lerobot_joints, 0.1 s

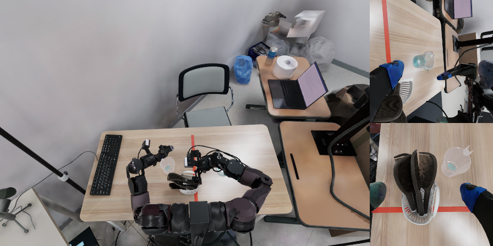R joints 55 36 -63 108 61 30 -44, 263 37 252, 7 71 -70, 99 0 10, 93. L joints -22 -24 -15 102 -79 19 80, 347 125 305, 56 -73 -38, -7 -50 86, 93. Camera -154 30 1267, 57 1 -82, -3 -100 -3
{"right_j1.pos": 54.7, "right_j2.pos": 36.0, "right_j3.pos": -63.4, "right_j4.pos": 107.6, "right_j5.pos": 61.1, "right_j6.pos": 30.2, "right_j7.pos": -44.2, "right_grip.pos": 99, "left_j1.pos": -21.7, "left_j2.pos": -23.8, "left_j3.pos": -15.2, "left_j4.pos": 102.4, "left_j5.pos": -78.8, "left_j6.pos": 18.8, "left_j7.pos": 79.9, "left_grip.pos": 99}

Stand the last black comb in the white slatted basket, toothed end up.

{"done": true}
